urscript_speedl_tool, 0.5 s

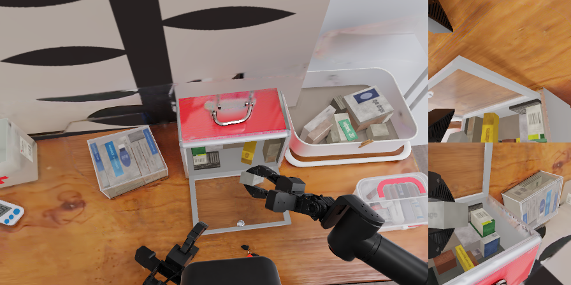R 98 1036 422, -62 59 51, 20 -51 84, 34. L -50 1184 297, 45 57 69, 31 -82 48, 101. Camera 1231, -1 89 46, 100 1 0

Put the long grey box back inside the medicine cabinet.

speedl(in_tool([-0.024, 0.044, 0.072, -0.46, -0.02, 1.28]), a=5) # right
rq_move(189) # right
speedl(in_tool([0.000, 0.000, 0.000, 0.00, 0.00, 0.00]), a=5) # left
rq_move(17) # left
